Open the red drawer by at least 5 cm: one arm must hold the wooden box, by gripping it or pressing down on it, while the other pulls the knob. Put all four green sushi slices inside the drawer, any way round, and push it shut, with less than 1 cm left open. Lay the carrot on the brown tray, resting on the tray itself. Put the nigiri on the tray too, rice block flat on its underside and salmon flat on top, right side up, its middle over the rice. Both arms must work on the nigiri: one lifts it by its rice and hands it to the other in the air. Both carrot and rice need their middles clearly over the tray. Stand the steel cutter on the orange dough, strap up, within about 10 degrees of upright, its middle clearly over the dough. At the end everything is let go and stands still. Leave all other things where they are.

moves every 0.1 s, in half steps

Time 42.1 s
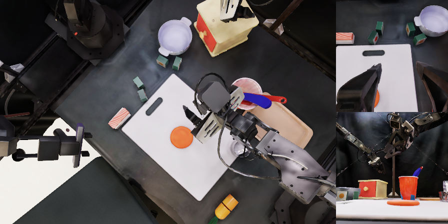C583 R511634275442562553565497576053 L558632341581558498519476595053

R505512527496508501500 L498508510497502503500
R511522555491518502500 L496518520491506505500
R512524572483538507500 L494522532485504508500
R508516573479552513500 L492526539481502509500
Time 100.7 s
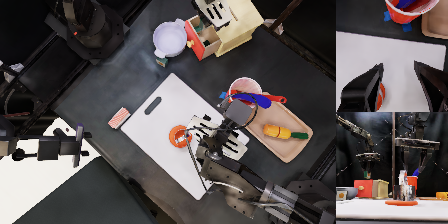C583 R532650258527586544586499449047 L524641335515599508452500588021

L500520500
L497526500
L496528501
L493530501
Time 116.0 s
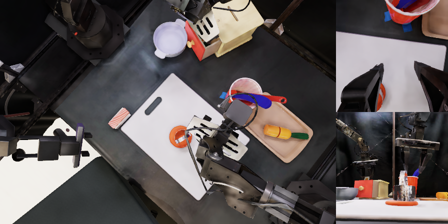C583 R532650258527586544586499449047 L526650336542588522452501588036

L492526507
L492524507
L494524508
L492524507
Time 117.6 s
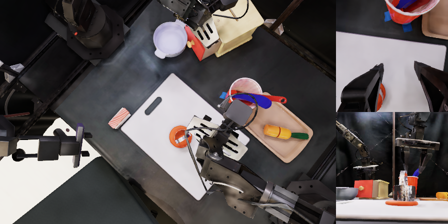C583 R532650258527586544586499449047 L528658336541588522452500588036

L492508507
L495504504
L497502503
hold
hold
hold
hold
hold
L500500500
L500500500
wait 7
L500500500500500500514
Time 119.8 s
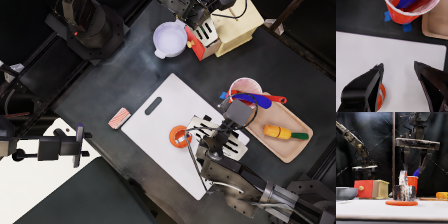C583 R532650258527586544586499449047 L527659337540589523451499587044

L503498497
L503466495
L501436492
L476406479
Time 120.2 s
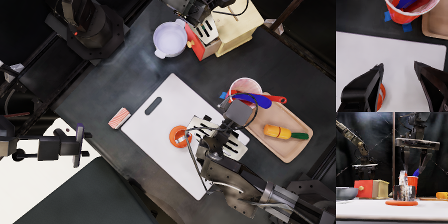C583 R532650258527586544586499449047 L526654337538589524451498587044

L449398463
L413434438484498509500
L389476425470494524500
L370512422462490539500
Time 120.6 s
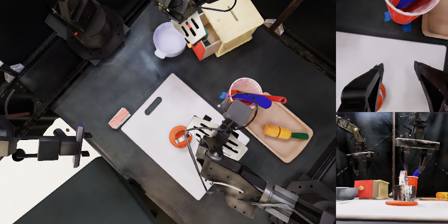C583 R532650258527586544586499449047 L511645328530594515447503585044

L365524422457488545500
L363526420456488550505
L364524417455486552505
R487502527508506503500 L362524416455486555500
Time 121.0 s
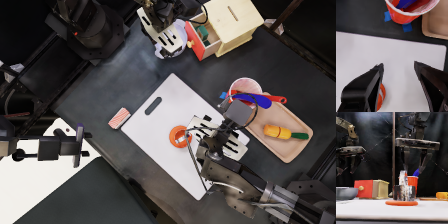C583 R532650258527586544586499449047 L490649317505600494439507579048

R475504556515514505500 L362524416457486557500
R458508595528526510500 L364524417459488557500
R451506623537534515500 L364522417462488554500
R446508635545538521500 L373520425469490546500
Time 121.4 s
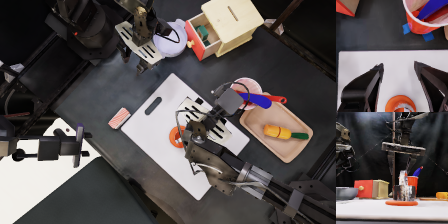C583 R524652274529579554576515436047 L465655302472591468429503570049

R444506640551538525500 L381520431476492540500
R443506641553538528500 L402516443486496523500
R441502642555536529500 L418514452492498512500
R444502642553532530500 L450508470
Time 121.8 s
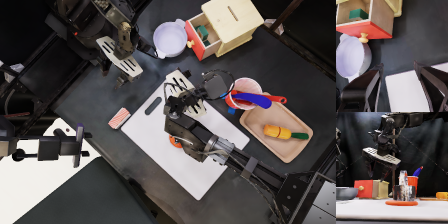C583 R513655298531565570554548431047 L449658292462584460427500569049

R448500641552530529500 L475504487
R466506634544524526500 L492502497
R479510625537520524500 L493500498
R508518597523512514500 L493500498
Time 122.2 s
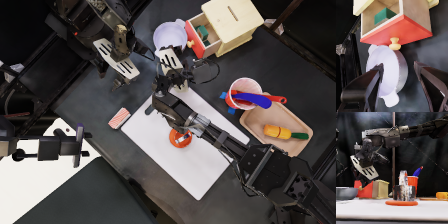C583 R507658317533552579537570438047 L448658292462583460427500569049

R529526573511506506500 L493502498
R524508543505502503500 L496500498
R511494522
R499486508
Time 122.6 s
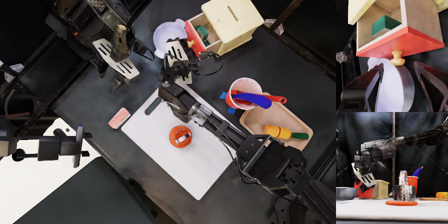C583 R511663326534550580533573440047 L447658291462583459427500568049

R497484505
R495484504
R495484504
R497486503
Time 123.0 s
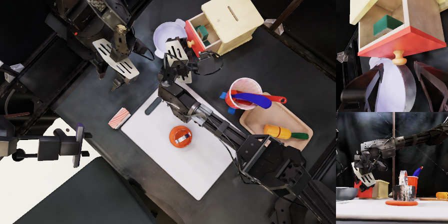C583 R511663326534550580533573441047 L447658291462583459427500568049

R498490501
R498492501
R500492503
R498492501
R500494500
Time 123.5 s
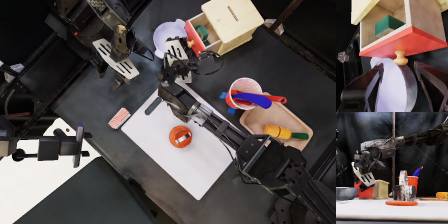C583 R511662327534549580533574441047 L447658291461583459427499568049

R500496500
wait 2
R500496500
R500496500
R515498508
R531498518
R545496524
R559498534
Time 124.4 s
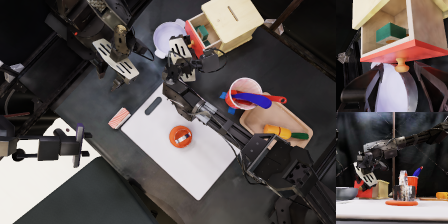C583 R514662329533549581534574441047 L447658291461583460427499568049

R562500534
R560500532
R559502531
R555502529
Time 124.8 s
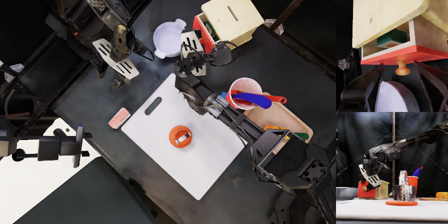C583 R522662333532549581534574442047 L447658291461583460427499568049

R548502524
R537502518
R526502512
R519502507
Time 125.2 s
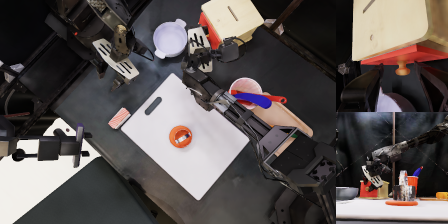C583 R526662336532549581534574442047 L447658291461583460427499568049

R512502505
R511502504
R511502504
R511504504
R511502504
R510502502
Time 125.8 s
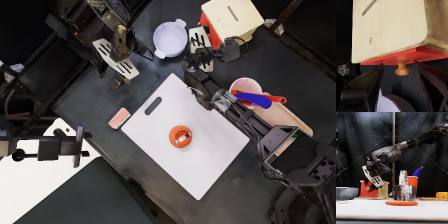C583 R528662336533549581533574441047 L447658291461583460427499568049

R504502502
hold
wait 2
L510498475
L517494450
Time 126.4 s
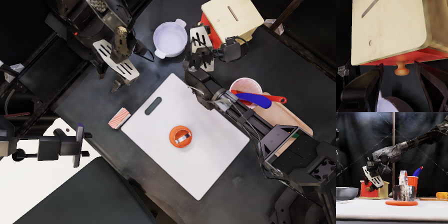C583 R528662336533549580533574441047 L447658290461583460427498568049

L531490417
L538488398
L538506400
L534522412
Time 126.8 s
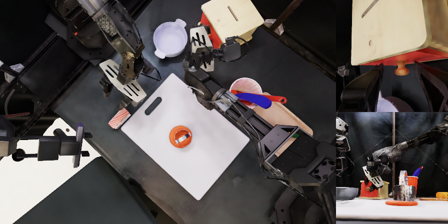C583 R528662336533549580533574441047 L453659274461583461427498568049

L524536442
L515542466
L507526483
L506508489
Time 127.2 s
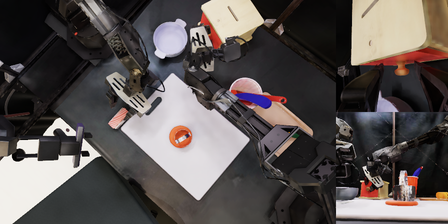C583 R528662336533549580533574441047 L455665269461583460426498568049

L503498495
L502496496
L503494495
L502494496
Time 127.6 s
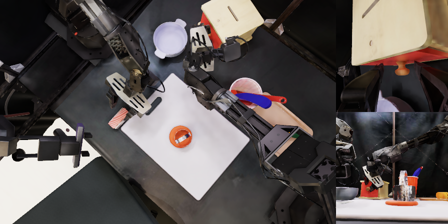C583 R528662336533549580533574441047 L455666269461583460427498568049

L500496497
L502496496
L503496497
L502496499
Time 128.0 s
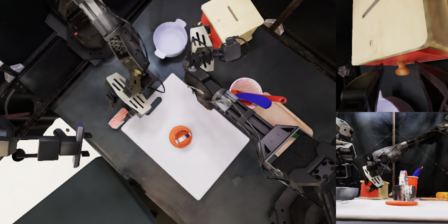C583 R528662336533549580533574441047 L455665269461583460427499568049

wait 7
L502506499
L500514500
L500514500
L497512503
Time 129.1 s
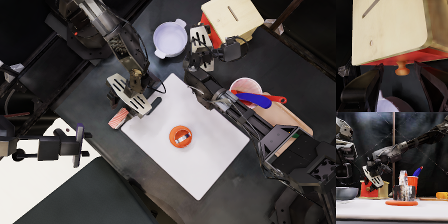C583 R528662336533549580533574441047 L456665268462583459427501568049

L498510504
L495510504
L495508504
L497510505
L495526504
L497542503
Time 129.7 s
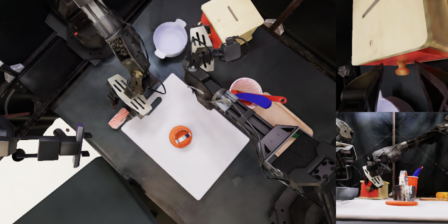C583 R528662336533549580533574441047 L456667268462583459427500568049

L498550504
L498548504
L497532505
L497516505
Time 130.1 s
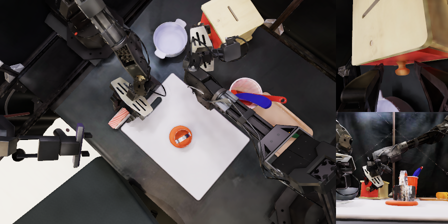C583 R528662336533549580533574441047 L456674268462583459427500568049

L497508505
L497504505
L497502505501500502460
L498502507503500500460
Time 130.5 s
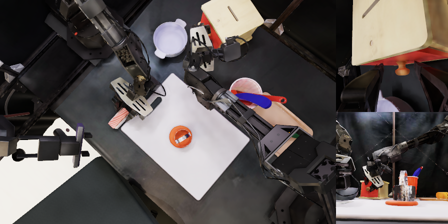C583 R528662336533549580533574441047 L456675268462583459427500568035

L498502504501500502465
L498502504500500500466
L498502504501500502466
L498500501500500500466
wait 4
R489476488
